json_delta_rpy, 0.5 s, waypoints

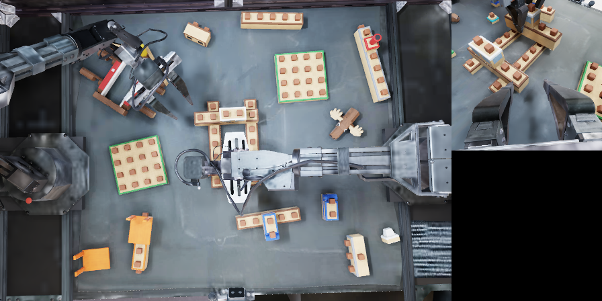R 1 -9 54, -2 2 -100, -100 0 2, 31. L 145 121 87, -65 -60 -48, -69 73 2, 43. Camera -8 15 856, 7 1 -100, -3 -100 -1

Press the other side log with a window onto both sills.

{"right": {"position": {"x": 0.0, "y": -0.4, "z": -6.2}, "rotation": {"roll": -0.5, "pitch": 0.0, "yaw": 0.0}, "grip": 0.00}, "left": {"position": {"x": 0.1, "y": -0.1, "z": 0.2}, "grip": 0.68}}
